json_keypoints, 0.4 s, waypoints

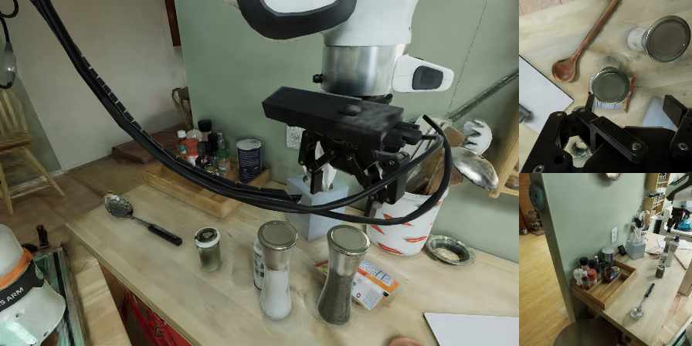R 464 -395 243, 0 -1 -100, 0 100 -1, 88. Camera 178 -556 478, 55 67 -50, 77 -64 -2
{"arm": {"points": [464.5, -393.5, 362.9, 464.3, -449.0, 243.5, 463.8, -340.8, 242.2]}}

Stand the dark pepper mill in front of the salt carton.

{"arm": {"points": [469.4, -413.0, 347.4, 469.8, -467.5, 227.6, 467.8, -359.3, 227.2]}}
